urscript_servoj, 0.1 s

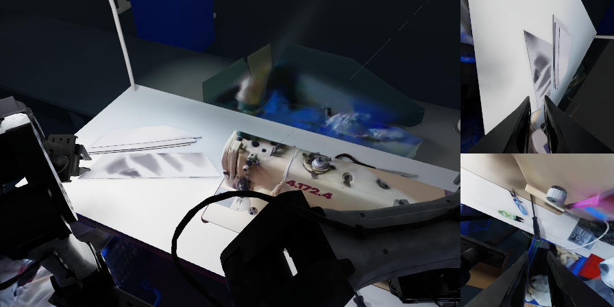R joints -52 85 78 -80 -11 -77, 185 -340 185, 18 9 -98, 42 -91 -1, 30. L joints 58 76 50 -42 29 -55, 222 355 129, 59 1 -81, 78 28 56, 23. Camera -126 -177 701, 65 29 -71, 41 -91 0
servoj([-0.9019, 1.4829, 1.3529, -1.4035, -0.1999, -1.3377]) # right
rq_move(178) # right
servoj([1.0063, 1.3253, 0.8654, -0.7338, 0.5116, -0.9583]) # left
rq_move(194) # left

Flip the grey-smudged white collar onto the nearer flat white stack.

halt
